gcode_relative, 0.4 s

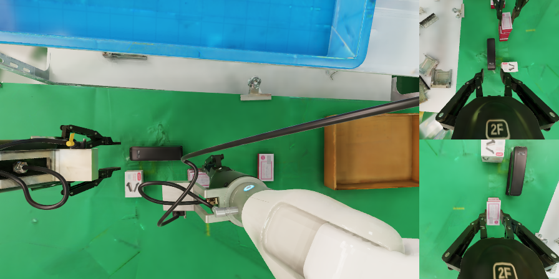R 371 -56 61, -1 17 -98, 100 4 0, 35. L 430 132 95, -1 -53 -85, -100 1 0, 46. Camera 467 -11 679, -1 -9 -100, -2 -100 9

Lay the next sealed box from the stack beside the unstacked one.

T1 G91 G1 X-3.9 Y-10.5 Z9.2 A0.0 B0.1 C10.8 S28.1
T2 G91 G1 X0.0 Y0.0 Z0.0 A0.0 B0.0 C0.0 S46.6
